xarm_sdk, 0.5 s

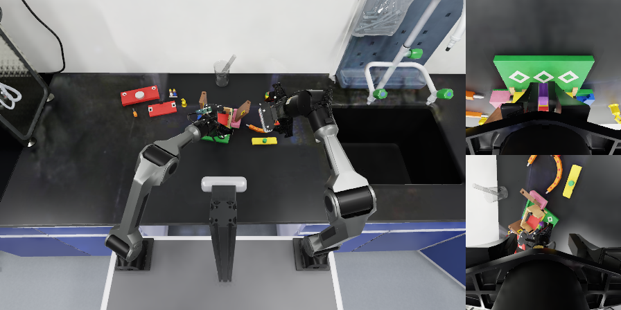R 375 -157 307, 47 33 -82, -80 -25 -55, 76. L 500 38 35, 49 -9 -87, 19 98 0, 11. Camera -199 -12 1038, 50 -2 -87, -1 -100 2
right.set_servo_cartesian([374.7, -156.8, 307.1, -145.9, 8.4, -67.2])
right.set_gripper_position(747)
left.set_servo_cartesian([499.8, 37.8, 35.4, -179.9, 29.9, 169.2])
left.set_gripper_position(111)

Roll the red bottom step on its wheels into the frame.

right.set_servo_cartesian([374.7, -156.8, 307.2, -146.0, 8.4, -67.2])
right.set_gripper_position(755)
left.set_servo_cartesian([502.8, 37.2, 35.5, -179.9, 29.8, 169.2])
left.set_gripper_position(0)
